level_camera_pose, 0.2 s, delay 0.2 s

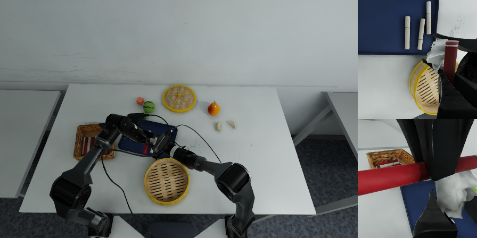R -115 880 450, -79 27 56, 53 -16 83, 43. L -131 824 416, 34 93 15, 93 -31 -17, 13. Camera 1045, 1 84 54, 100 -2 0
R471720363421527556553484583043 L467706354534593515593469483013

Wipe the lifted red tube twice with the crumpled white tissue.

R469719346421523557554483582038 L467706354534593515593469483000
